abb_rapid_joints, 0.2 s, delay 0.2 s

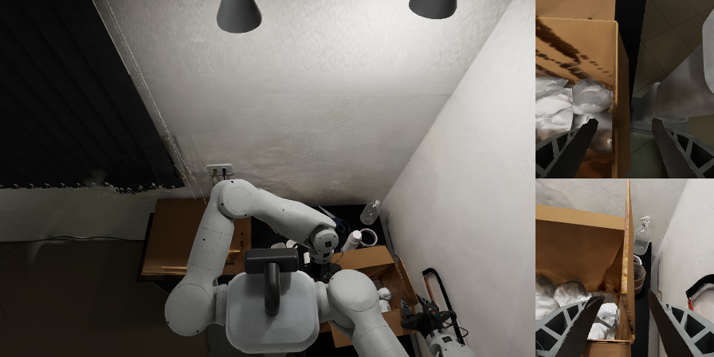R joints -23 74 -35 -116 53 -28 38, 55 -468 332, 80 7 -60, 16 -98 10, 48. L joints 158 107 -153 -97 -57 1 -53, 87 -164 318, -48 -1 -87, -15 99 7, 56. Camera -140 -7 1421, 54 1 -84, -2 -100 -3
T_ROB_R: MoveAbsJ [-22.6,73.6,-35.4,-115.9,53.0,-28.1,37.9], vmax, fine, tool0;
T_ROB_R: g_MoveTo 48.3;
T_ROB_L: MoveAbsJ [157.5,107.2,-152.5,-97.4,-57.3,0.6,-53.4], vmax, fine, tool0;
T_ROB_L: g_MoveTo 56.1;

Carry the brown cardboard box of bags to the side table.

T_ROB_R: MoveAbsJ [-29.1,81.8,-33.0,-112.5,60.6,-34.6,50.9], vmax, fine, tool0;
T_ROB_R: g_MoveTo 49.1;
T_ROB_L: MoveAbsJ [153.2,101.9,-159.7,-97.7,-59.4,2.4,-61.3], vmax, fine, tool0;
T_ROB_L: g_MoveTo 57.1;
